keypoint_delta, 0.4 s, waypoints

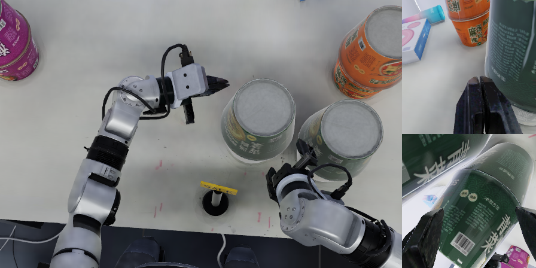R 148 830 186, 0 71 71, -57 58 -58, 68. L 40 842 327, 91 32 24, 19 19 -96, 0. Camera 993, 0 96 27, 100 0 0

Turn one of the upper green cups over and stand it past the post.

R502499503501499499507497507 L505493501501499497502498497
